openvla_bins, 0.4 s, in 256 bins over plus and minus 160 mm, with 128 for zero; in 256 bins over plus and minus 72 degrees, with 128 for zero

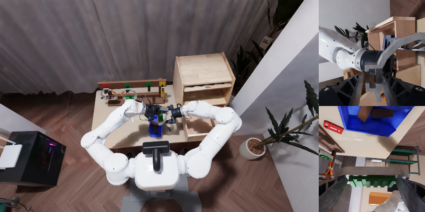R 20 81 1236, -89 25 39, 8 90 -42, 79. L 44 35 1145, 92 10 37, -38 41 83, 26. Camera 1333, -1 -50 -87

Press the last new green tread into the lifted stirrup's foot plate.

152 121 117 128 128 128 234 128 128 128 128 128 128 0
